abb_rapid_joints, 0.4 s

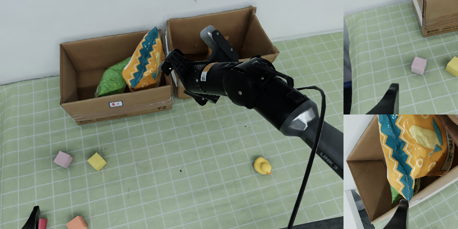R joints 27 103 -87 11 36 59, 447 -60 263, 55 40 -73, -42 -63 -66, 77. L joints -2 31 -29 0 38 7, 209 286 268, 80 -4 -60, -14 -98 -11, 89. Camera 135 4 755, 41 -7 -91, -16 -99 0
T_ROB_R: MoveAbsJ [27.1,102.6,-87.1,10.5,35.9,58.5], vmax, fine, tool0;
T_ROB_R: g_MoveTo 77.3;
T_ROB_L: MoveAbsJ [-2.0,31.0,-28.9,0.2,37.9,6.9], vmax, fine, tool0;
T_ROB_L: g_MoveTo 88.8;

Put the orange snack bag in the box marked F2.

T_ROB_R: MoveAbsJ [22.8,78.2,-59.2,6.9,34.5,44.9], vmax, fine, tool0;
T_ROB_R: g_MoveTo 77.5;
T_ROB_L: g_MoveTo 90.1;
